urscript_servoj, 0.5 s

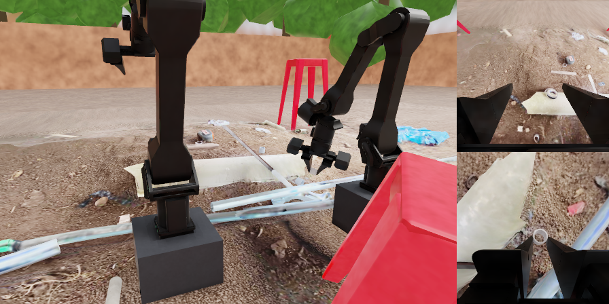R joints 5 84 23 -6 9 51, 256 -254 67, 40 -13 -91, -70 -68 -21, 18. L joints 0 71 74 -44 0 0, 355 250 378, 76 0 -64, 0 -100 -1, 86. Camera -484 335 372, 90 -36 -26, -37 -93 0
servoj([0.0884, 1.4601, 0.3981, -0.1100, 0.1639, 0.8950]) # right
rq_move(202) # right
servoj([0.0011, 1.2316, 1.2928, -0.7642, -0.0071, 0.0029]) # left
rq_move(0) # left

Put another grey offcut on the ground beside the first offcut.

servoj([0.0834, 1.5768, 0.3789, 0.0273, 0.1625, 0.9113]) # right
rq_move(255) # right
